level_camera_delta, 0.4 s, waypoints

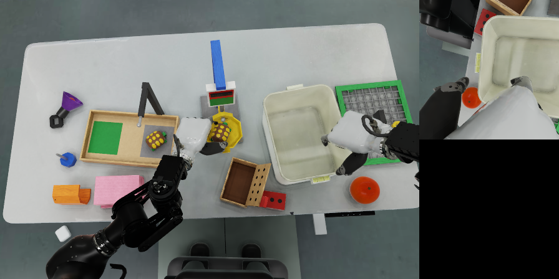R 254 737 179, -9 98 -18, -27 15 95, 60, tips 42 84 228, 50 164 224, 11 109 168, -6 123 161, -22 138 155. L -22 839 265, 56 78 26, -39 -3 92, 50, tips -44 87 231, -53 156 229, -16 105 170, 1 120 164, 17 134 159. Camera 869, -5 96 29, 100 5 0

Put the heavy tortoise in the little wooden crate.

R500500500500500500499t500499500i500500500 L487474446494524495487t499500500i500501500m500500500
